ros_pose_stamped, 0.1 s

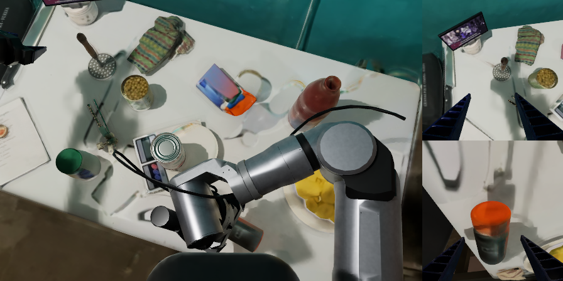R 165 -67 59, -11 -22 -97, 88 -48 1, 89. L 558 382 257, 55 -26 -79, -42 -91 0, 72. Camera 183 -14 910, 23 0 -97, 0 -100 0
right_pose: {position: {x: 0.1649, y: -0.0666, z: 0.0591}, orientation: {x: 0.855, y: 0.504, z: -0.107, w: 0.068}}
right_gripper: {position: 0.0890}
left_pose: {position: {x: 0.5576, y: 0.3825, z: 0.2566}, orientation: {x: 0.924, y: -0.206, z: 0.315, w: 0.070}}
left_gripper: {position: 0.0719}

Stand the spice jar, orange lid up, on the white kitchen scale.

right_pose: {position: {x: 0.1618, y: -0.0703, z: 0.0462}, orientation: {x: 0.855, y: 0.503, z: -0.109, w: 0.067}}
right_gripper: {position: 0.0902}
left_pose: {position: {x: 0.5576, y: 0.3825, z: 0.2565}, orientation: {x: 0.924, y: -0.206, z: 0.315, w: 0.069}}
left_gripper: {position: 0.0724}
